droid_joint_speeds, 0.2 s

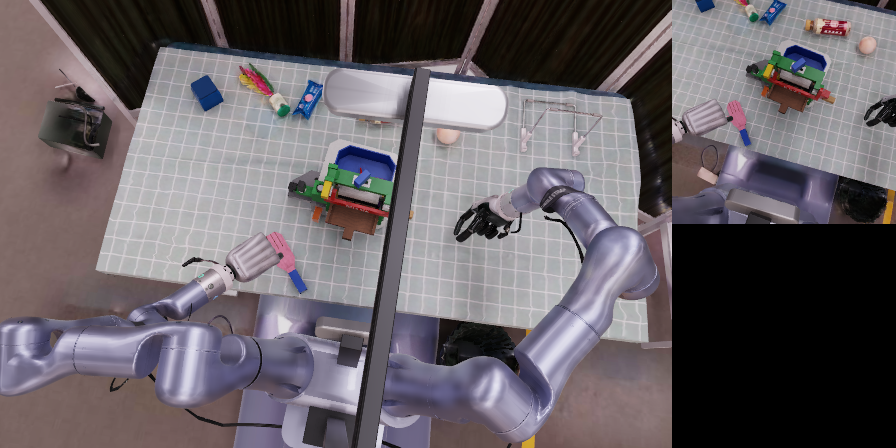R joints 63 -63 19 -65 -46 -49 32, 340 -227 126, -45 82 -34, 55 -4 -83, 39, tips -30 92 116, -48 123 138, -41 79 80, -55 82 68, -71 77 58. L joints 5 -66 -17 -116 -65 -33 -133, 217 218 88, -4 -8 -100, 64 -76 4, 41, tips 11 98 126, 30 127 150, 33 77 94, 46 80 80, 63 78 73. Camera 20 15 1177, 28 4 -96, 14 -99 0

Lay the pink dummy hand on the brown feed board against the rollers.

[0.00, 0.00, 0.00, 0.00, 0.00, 0.00, 0.00, 0.55, 0.000, 0.000, 0.000, 0.000, 0.000, 0.000, 0.000, 0.000, 0.000, 0.000, 0.000, 0.000, 0.000, 0.000, 0.000, -0.01, -0.09, -0.04, -0.01, -0.09, 0.09, 0.01, 0.55, 0.000, 0.000, 0.000, 0.000, 0.000, 0.000, 0.000, 0.000, 0.000, 0.000, 0.000, 0.000, 0.000, 0.000, 0.000]
